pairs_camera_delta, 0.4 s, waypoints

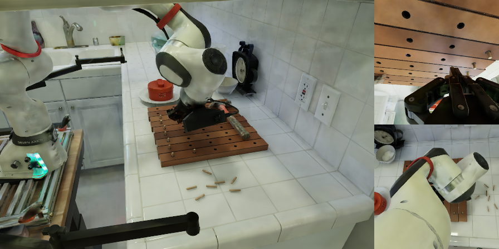R -27 -18 879, -27 39 88, -90 23 -38, 4. Camera 500, 0 -86 -52

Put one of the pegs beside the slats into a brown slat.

position x=+9 y=+7 z=+7 rotation rx=-0.2 ry=+0.1 rz=+0.2 grip=-4
